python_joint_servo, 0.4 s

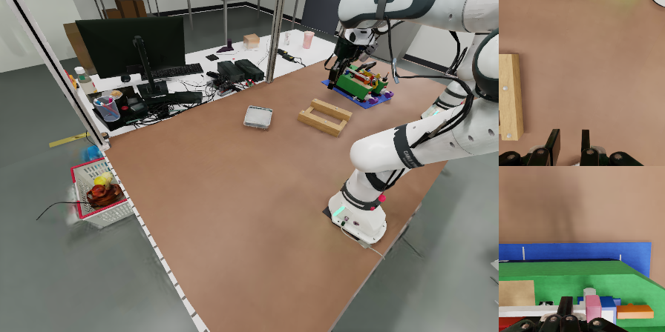R joints -10 21 29 -107 -13 124 -57, 600 -356 181, 0 0 -100, 99 -14 0, 0. L joints -25 -33 -4 -138 -2 106 140, 336 348 353, 0 0 -100, -23 97 0, 24. Camera -50 1170 752, 47 -48 -74, -66 -75 7
right.servo_j([-0.180, 0.375, 0.501, -1.865, -0.235, 2.164, -0.989])
right.gripper.move(0.000)
left.servo_j([-0.438, -0.579, -0.063, -2.417, -0.034, 1.849, 2.450])
left.gripper.move(0.024)

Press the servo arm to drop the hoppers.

right.servo_j([-0.171, 0.412, 0.488, -1.807, -0.245, 2.141, -0.998])
